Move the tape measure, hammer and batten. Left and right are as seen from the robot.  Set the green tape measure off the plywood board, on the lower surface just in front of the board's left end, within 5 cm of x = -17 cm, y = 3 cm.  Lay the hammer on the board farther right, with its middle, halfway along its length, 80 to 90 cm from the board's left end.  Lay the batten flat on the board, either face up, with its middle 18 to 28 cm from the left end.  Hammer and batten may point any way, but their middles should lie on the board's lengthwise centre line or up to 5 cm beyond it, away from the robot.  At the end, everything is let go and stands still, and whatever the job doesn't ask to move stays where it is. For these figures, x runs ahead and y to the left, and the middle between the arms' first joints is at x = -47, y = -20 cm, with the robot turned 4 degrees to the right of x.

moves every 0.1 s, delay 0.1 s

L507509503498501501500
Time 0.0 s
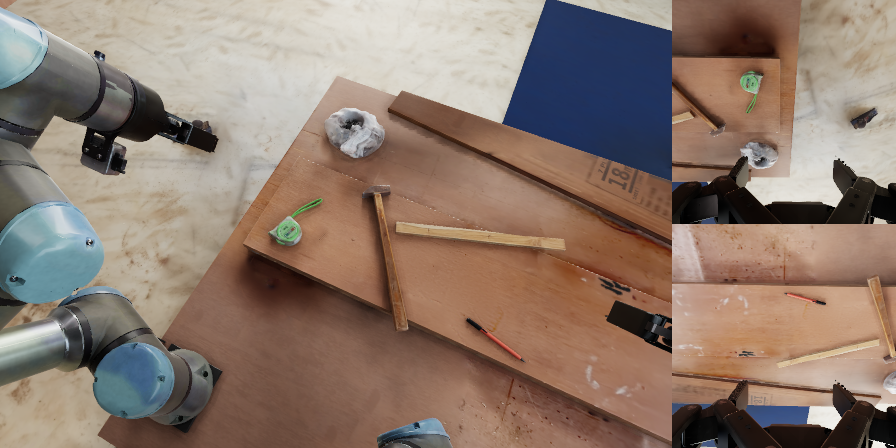C564 R602619273523588542410502544088 L443621354520588543410499544087

L524534508494505504500
L545570513488510509500
L559604512483514512500
L561625504480515514500
L552633492480515514500
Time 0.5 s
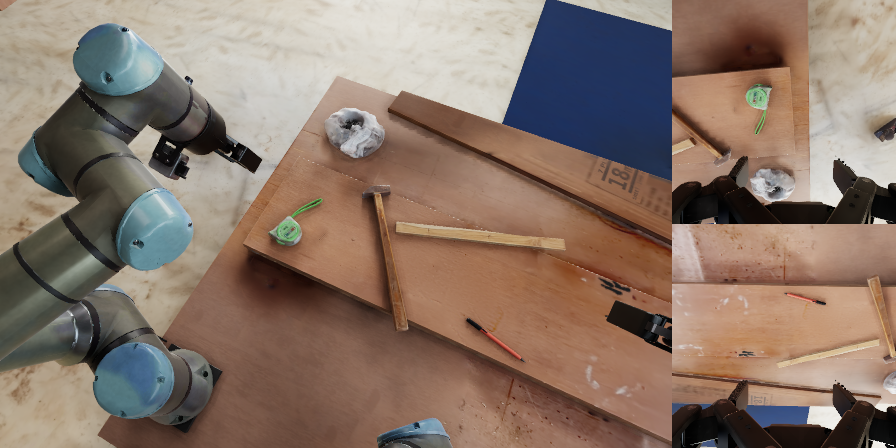C564 R602619273523588542410502544088 L458647358515595526417498555088

L538625481481515514500
L523602478484512511500
L512567482489508507500
L504530491495503503500
L501508497
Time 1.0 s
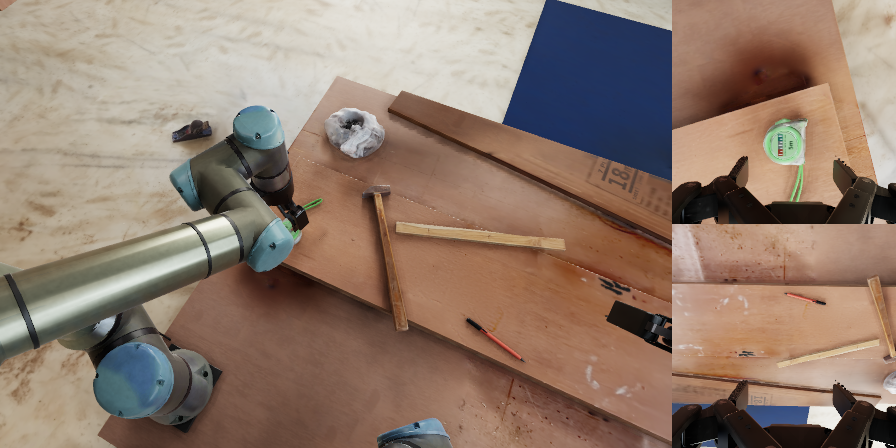C564 R602619273523588542410502544088 L472693351500600501428500570087

hold
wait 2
L502512501
L504538502500499500500
L503561500500498500500
L500557498
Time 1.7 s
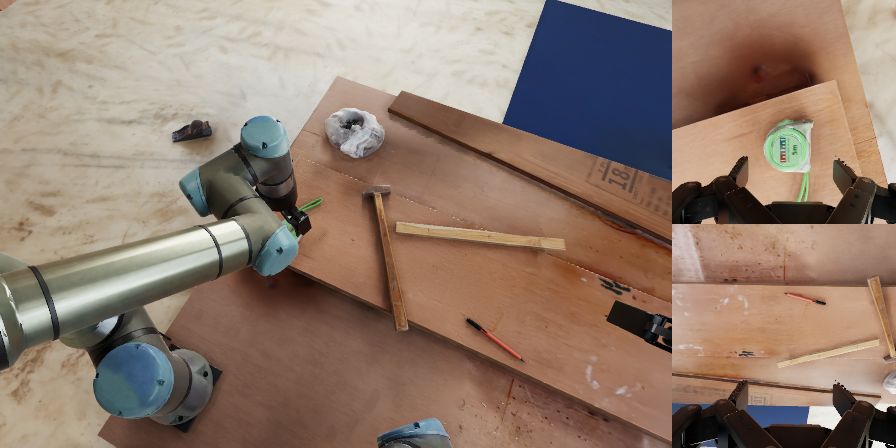C564 R602619273523588542410502544088 L473701351500600500428500569087

L498531498
L499509499
hold
hold
hold
L499500500500499500460
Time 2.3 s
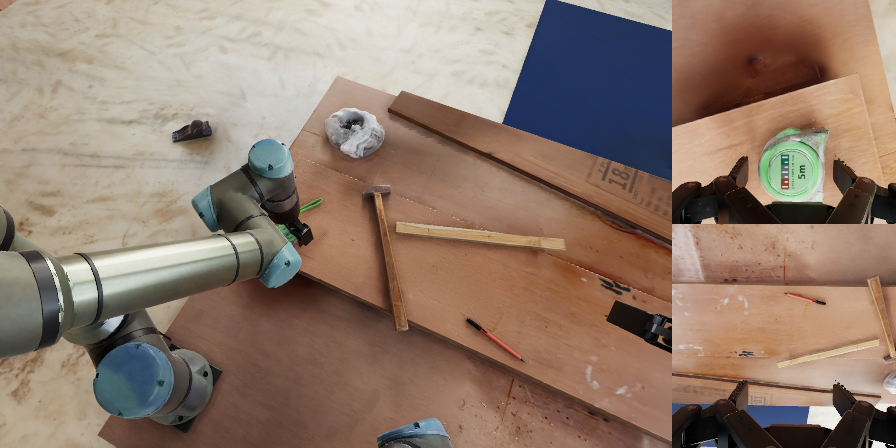C564 R602619273523588542410502544088 L473712351500600500427500569087

L499500500500499500460
L499500500500499500460
L500499500500500500460
L500499500500500500460
L500499500500500500460
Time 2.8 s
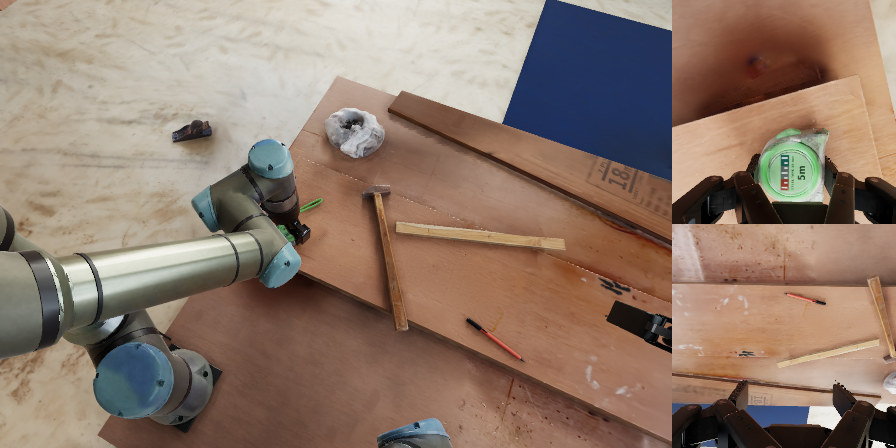C564 R602619273523588542410502544088 L473712350500600500427500568064

L499489499500500500460
L498479497
L493468489500507500490
L488465481500514500490
L483464474500519500490
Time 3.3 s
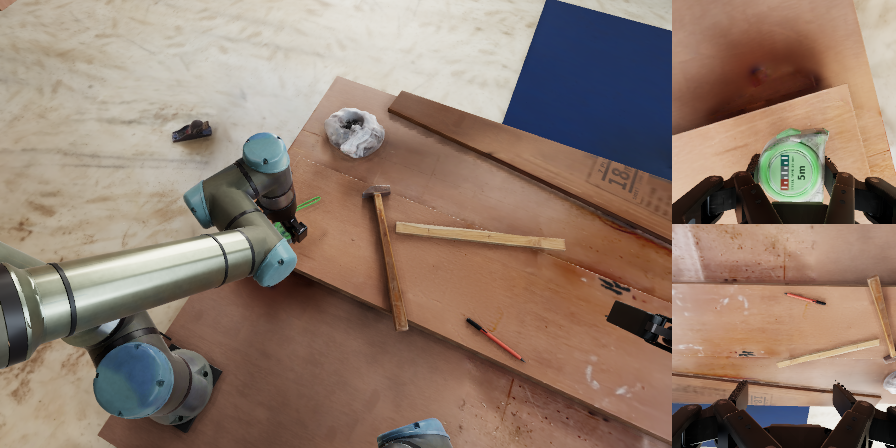C564 R602619273523588542410502544088 L471705348500600500430500571064

L482466473500518500490
L489479483500511500490
L496491493500505500490
hold
hold
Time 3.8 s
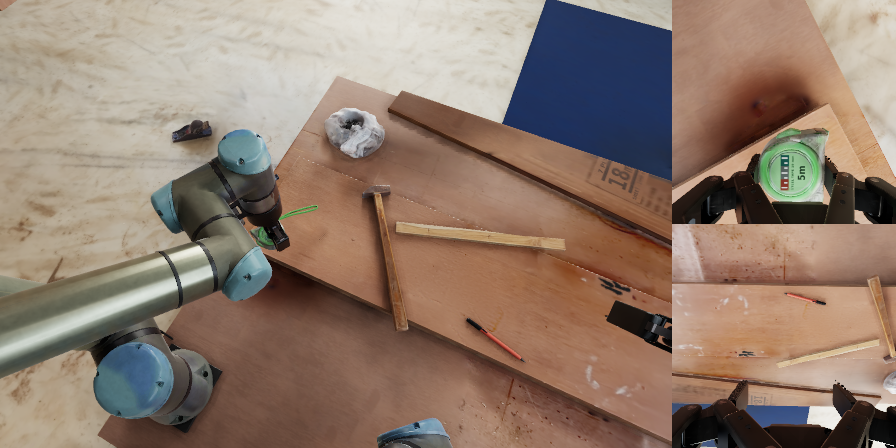C564 R602619273523588542410502544088 L466694340500600500444500583064

hold
L498502496499503500490
L493507487500511500490
L486515474500521500490
L479521465500530500490
L474526461500536500490
L472528461500538500490
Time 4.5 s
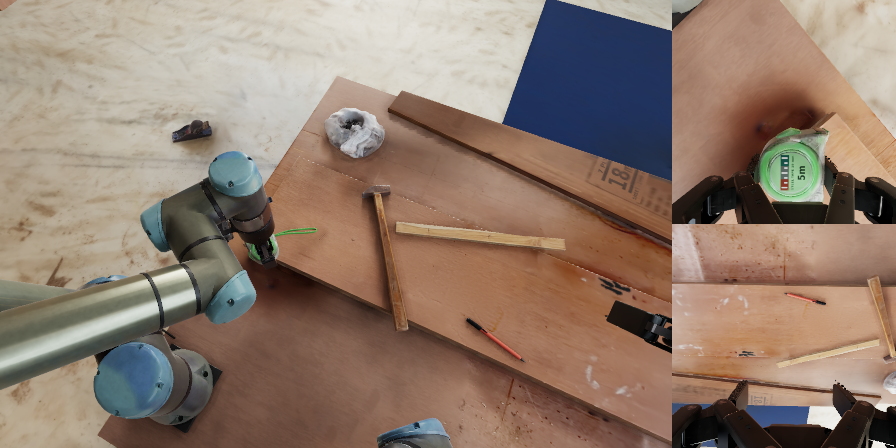C564 R602619273523588542410502544088 L460700331500600500469500595064

L473528465500535499490
L477524473500528500490
L484517482500519500490
L493508492500509500490
L498502498
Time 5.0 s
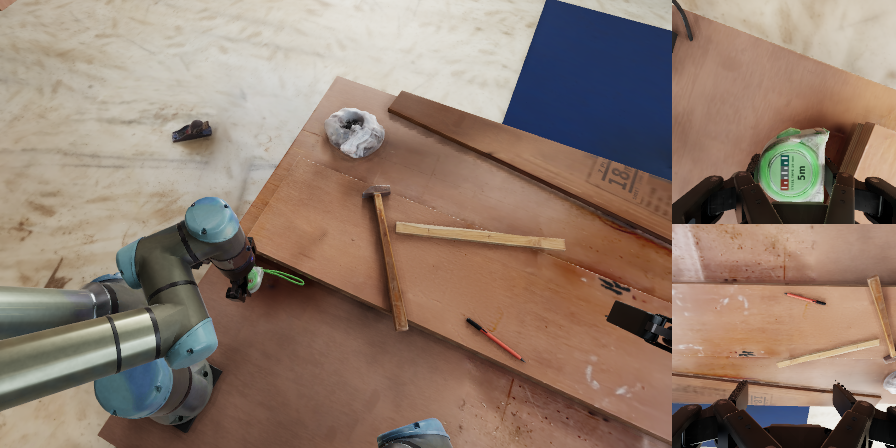C564 R602619273523588542410502544088 L450710318500600500513500599064

hold
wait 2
L501507500
L501521501
L500534500
L498531499
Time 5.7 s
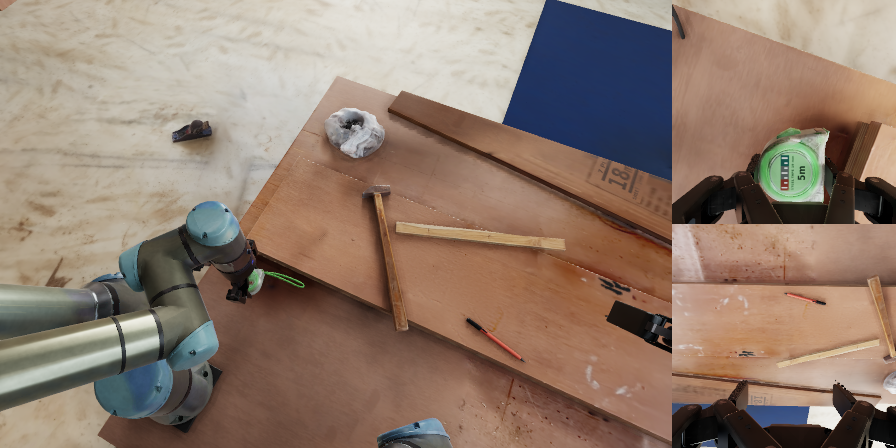C564 R602619273523588542410502544088 L450715318500600500514500599064

L498517499
L500505500
L500501500
hold
hold
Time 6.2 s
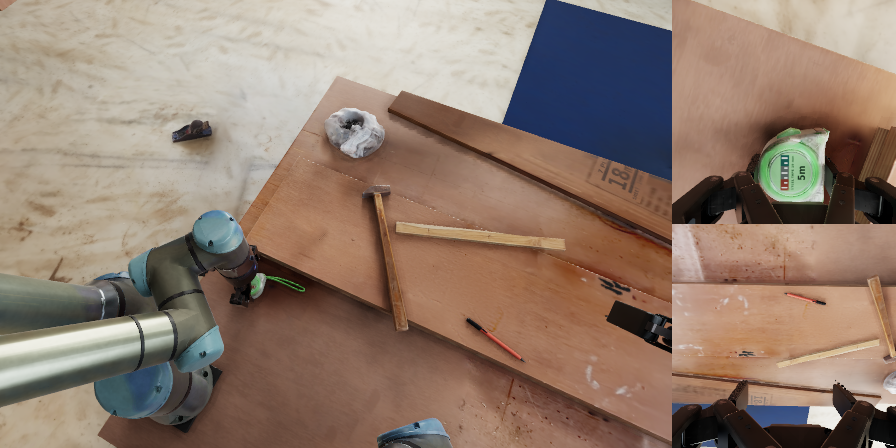C564 R602619273523588542410502544088 L450721318500600500514500599064

hold
hold
L500502500
L500502500
L500503500
L500502500
L500503500
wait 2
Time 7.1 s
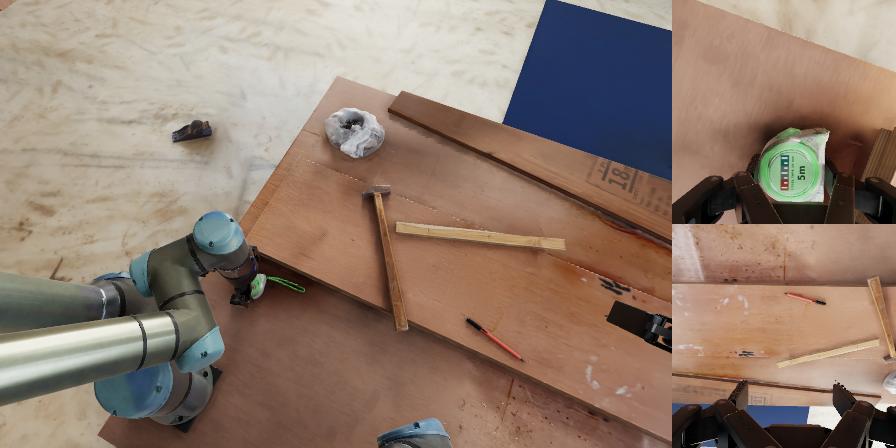C564 R602619273523588542410502544088 L450722318500600500514500599064

hold
hold
L500500500500500500523
L500500500500500500523
L500500500500500500523
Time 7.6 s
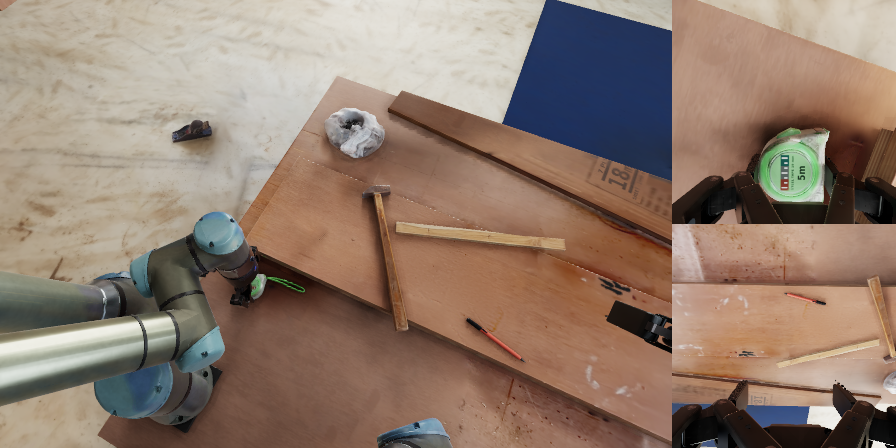C564 R602619273523588542410502544088 L450722318500600500514500599067

L500499500500500500519
L500487500500500500507
L500475500
L501459500
L501453500
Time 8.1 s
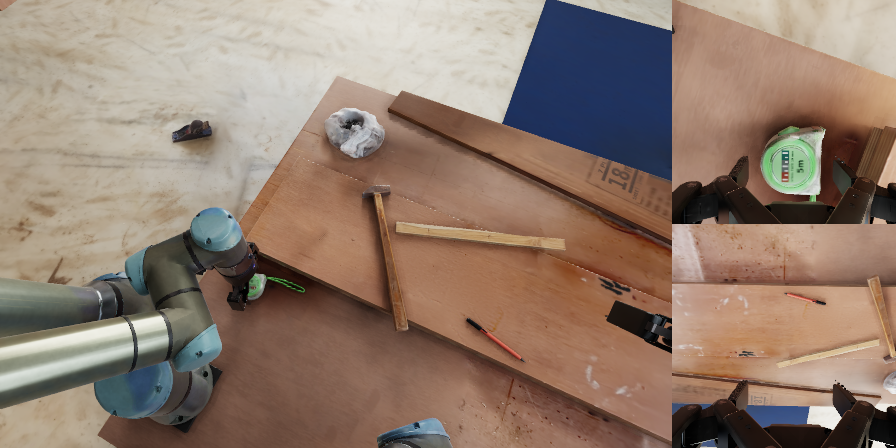C564 R602619273523588542410502544088 L450717318499600499514501599087

L501446500
L501445501
L501447500
L501451500
L501470500
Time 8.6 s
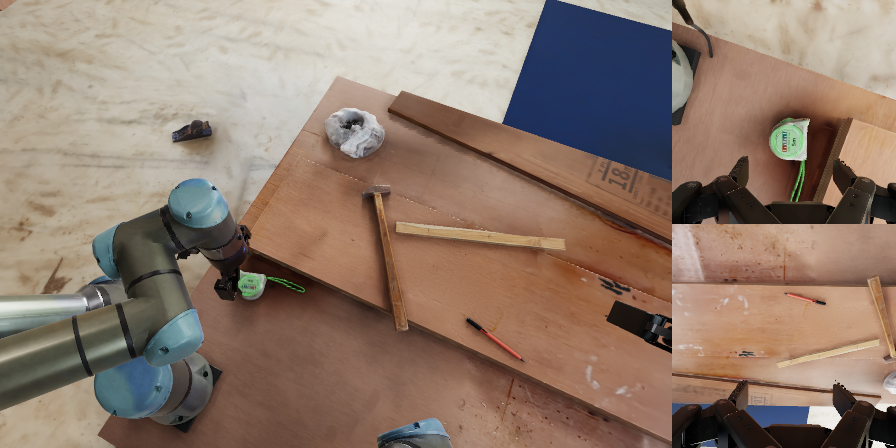C564 R602619273523588542410502544088 L450694318500600499514501599087

L501487500
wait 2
R500500503
R502502511499498502500
R504505523497495504500
R505510537495492506500
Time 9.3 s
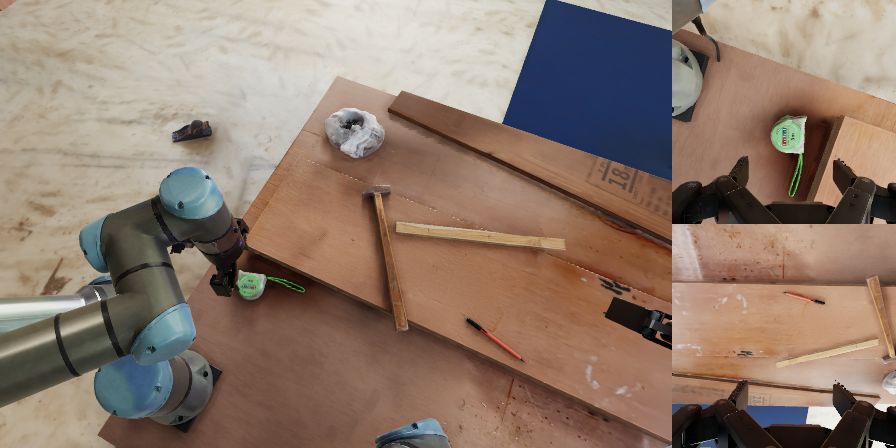C564 R602620276521588542410501543088 L450688318500600500514500599087

R502516552494490506500
R497524567492489507500
R488533581491488507500
R477544593489487507500
R462555600488485505500
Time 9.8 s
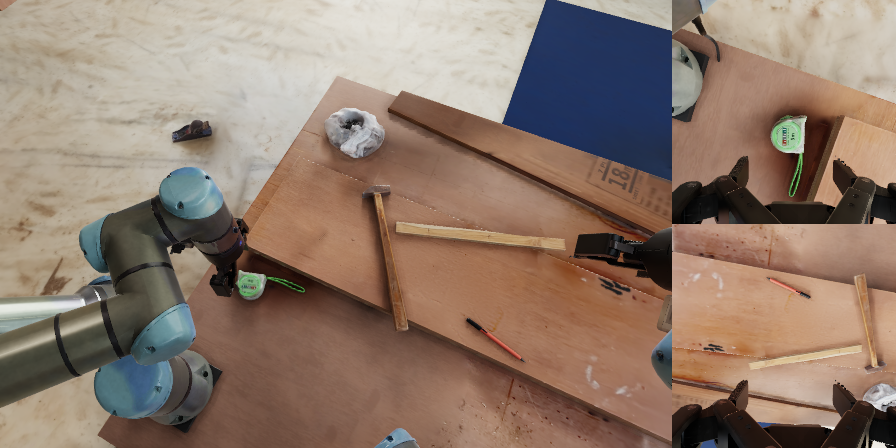C564 R601630303505594533404495528088 L450688318500600500514500599087

R445566603487485503500
R428575600487485501500
R413583593487485500500
R404586580488485498500
R400586565489487497500
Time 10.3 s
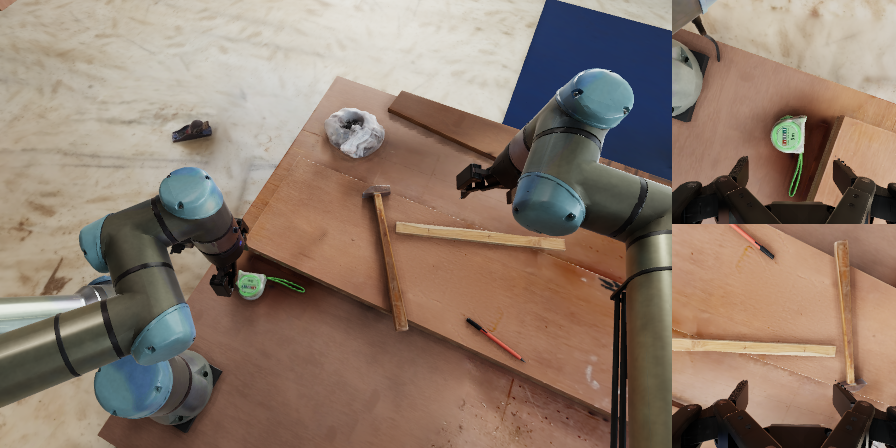C564 R571662347496599513400495506088 L450688318500600500514500599087

R405579549491489497500
R416568534493491497500
R434554521495492497500
R459534511497495498500
R482515505
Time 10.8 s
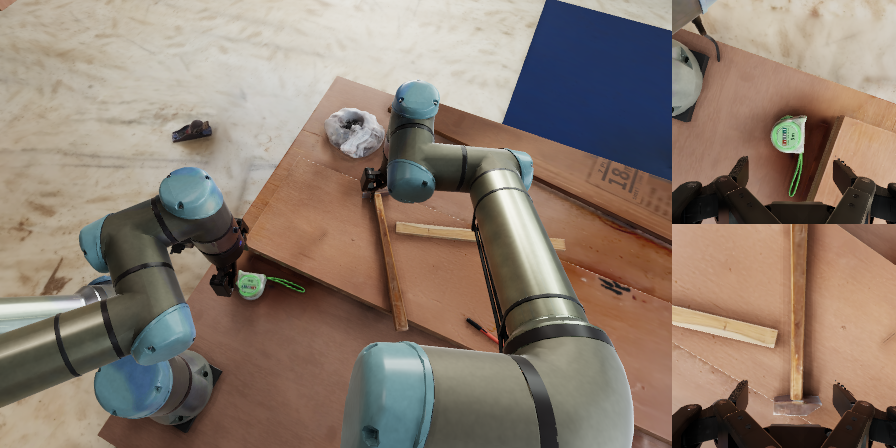C564 R534693365499600501400499490088 L450688318500600500514500599087

R496504502
hold
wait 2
R500517501
R501548500500501500500
R501561497
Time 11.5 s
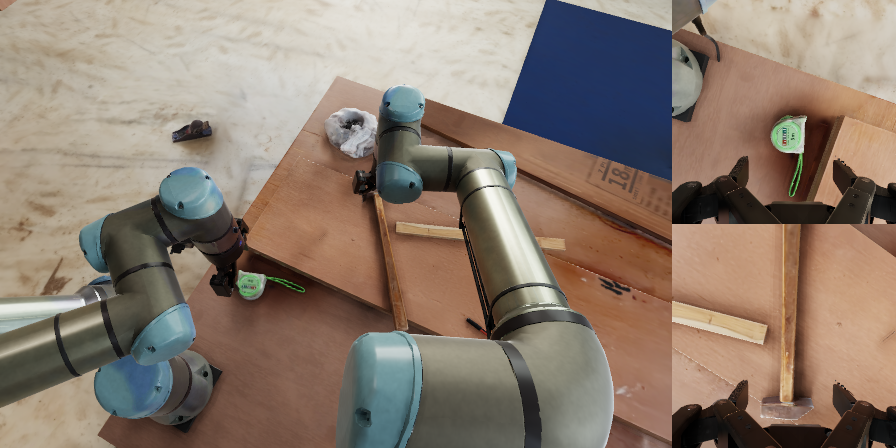C564 R531699367500600500401500489088 L450688318500600500514500599087

R501541497
R501513498
hold
hold
hold
R501500499500501500460
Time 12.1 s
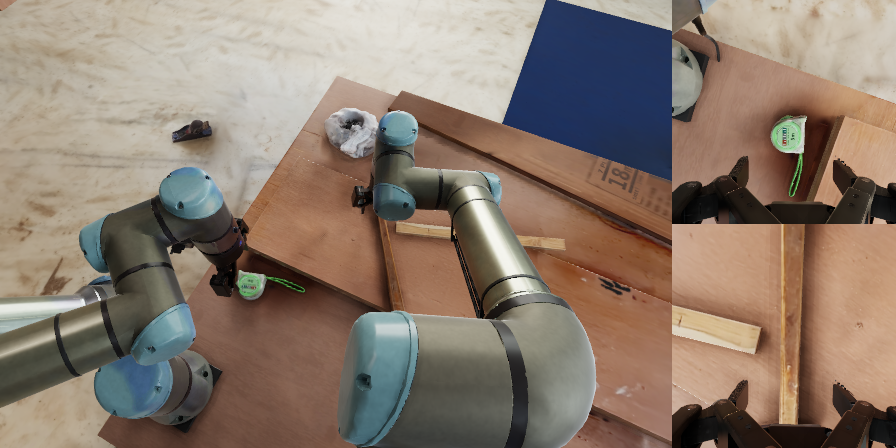C564 R531711366500600500401500490088 L450688318500600500514500599087

R501500499500501500460
R500500500500500500460
R500499501500500500460
R500499501500500500460
R500499500500500500460
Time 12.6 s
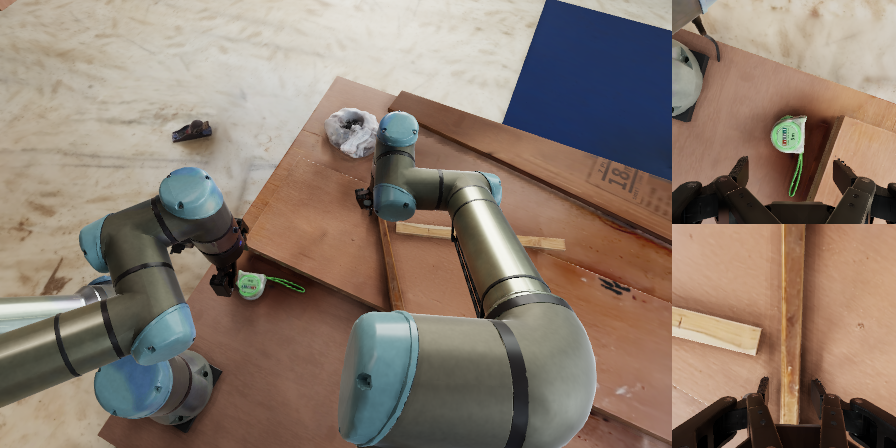C564 R531712366500600500400500490042 L450688318500600500514500599087

R500499500500500500464
R500499500500500500476
R500499500500500500476
R500499500500500500476
R501490498
R502481497
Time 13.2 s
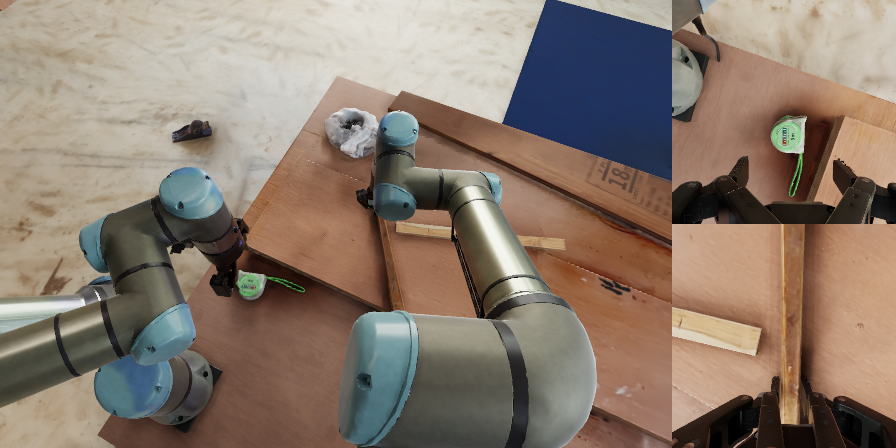C564 R531711365500600500400500490024 L450688318500600500514500599087

R507470489500494499490
R511466482500488499490
R515464474500482499490
R516466473500481500490
R517468472500482500490
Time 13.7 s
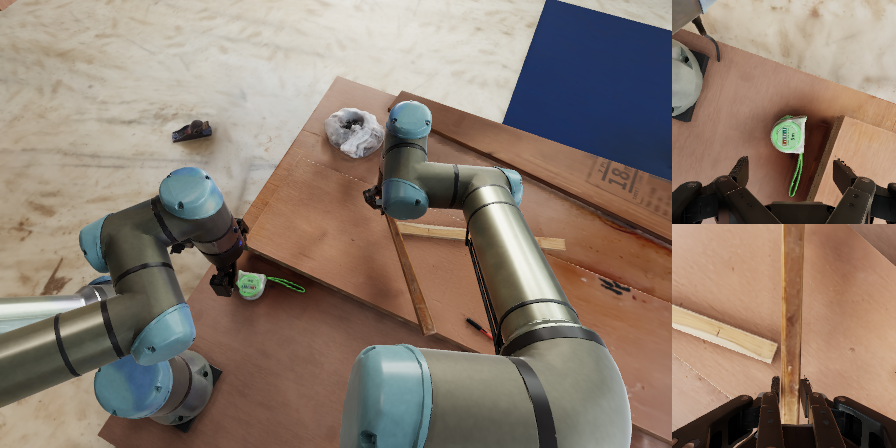C564 R535698359500600500403500475024 L450688318500600500514500599087

R516469473500484500490
R510481483500490500490
R504492493500496500490
hold
hold
